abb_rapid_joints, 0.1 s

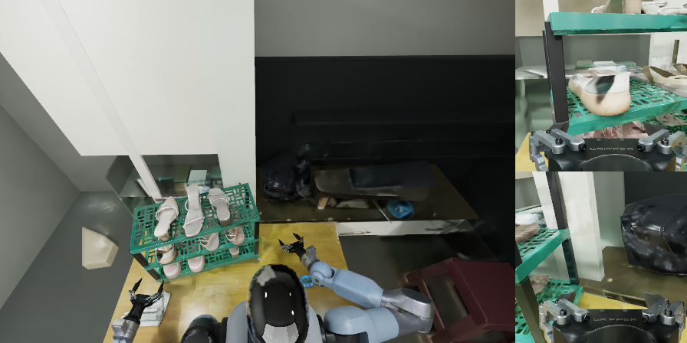R joints -28 23 -41 120 68 3 28, 500 -128 233, 82 42 -38, 41 -90 -10, 95. L joints 118 -70 -88 -108 -46 -1 47, 267 530 295, 97 -11 -22, -12 -99 -2, 103. Camera -99 44 1394, 69 -2 -72, -2 -100 0
T_ROB_R: MoveAbsJ [-28.0,23.3,-40.7,120.4,68.2,2.9,28.0], vmax, fine, tool0;
T_ROB_R: g_MoveTo 94.9;
T_ROB_L: MoveAbsJ [117.7,-70.5,-87.6,-108.4,-46.0,-0.6,46.6], vmax, fine, tool0;
T_ROB_L: g_MoveTo 103.4;

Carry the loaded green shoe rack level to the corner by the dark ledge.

T_ROB_R: MoveAbsJ [-28.4,25.0,-38.7,118.4,66.5,3.6,26.0], vmax, fine, tool0;
T_ROB_R: g_MoveTo 89.5;
T_ROB_L: MoveAbsJ [116.8,-70.2,-88.4,-106.9,-47.4,-1.4,47.6], vmax, fine, tool0;
